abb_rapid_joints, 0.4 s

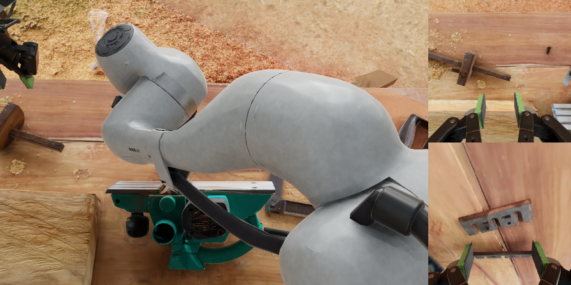R joints 21 50 19 -84 -29 116 -23, 551 54 9, -6 -27 -96, 97 -24 0, 82. L joints -16 9 21 -117 -4 124 6, 574 349 210, -1 0 -100, 3 -100 0, 44. Camera 174 -15 865, 41 1 -91, 4 -100 0
T_ROB_R: MoveAbsJ [21.3,49.9,19.4,-83.8,-28.7,115.6,-23.0], vmax, fine, tool0;
T_ROB_R: g_MoveTo 81.8;
T_ROB_L: MoveAbsJ [-16.2,9.0,21.0,-116.7,-4.2,124.2,6.2], vmax, fine, tool0;
T_ROB_L: g_MoveTo 43.7;

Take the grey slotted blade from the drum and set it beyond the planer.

T_ROB_R: MoveAbsJ [21.0,49.5,19.7,-83.9,-28.3,114.9,-23.5], vmax, fine, tool0;
T_ROB_R: g_MoveTo 87.6;
T_ROB_L: g_MoveTo 43.9;
